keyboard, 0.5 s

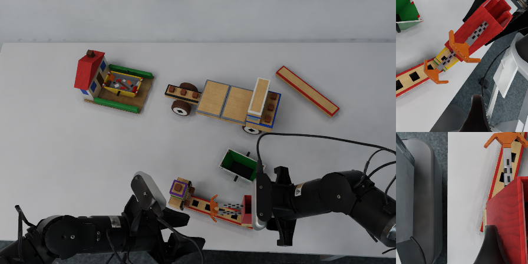R 83 725 153, -52 85 4, 5 -2 100, 38. L -51 647 102, 82 56 11, 44 -51 -74, 57. Camera 849, -5 91 41, 100 6 0

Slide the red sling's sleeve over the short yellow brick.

R> f13 x38
